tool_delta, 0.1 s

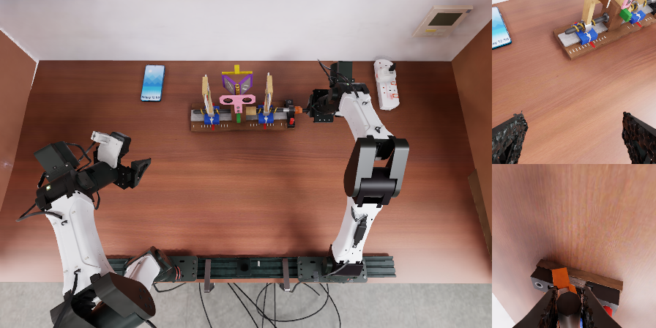R 219 832 468, -26 91 33, 3 34 -94, 13. L -292 693 251, 42 64 64, 87 -9 -49, 69. Camera 903, 0 95 31, 100 0 0

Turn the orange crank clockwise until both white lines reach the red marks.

R499484497500499500487 L500500500500500500501
